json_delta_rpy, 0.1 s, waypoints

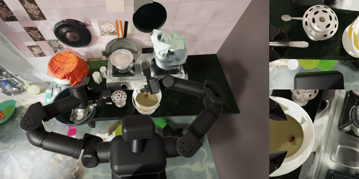R 452 -108 265, 39 10 -92, 26 -97 0, 70. L 382 233 216, 11 -23 -97, -99 -1 -11, 10. Camera -97 5 1289, 48 -1 -88, -6 -100 -2

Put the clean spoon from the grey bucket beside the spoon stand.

{"right": {"position": {"x": 0.0, "y": 0.1, "z": 0.1}, "rotation": {"roll": 0.1, "pitch": -0.4, "yaw": 0.0}}, "left": {"position": {"x": -14.3, "y": -27.8, "z": -8.5}, "rotation": {"roll": 0.5, "pitch": 0.6, "yaw": -3.2}, "grip": 0.00}}
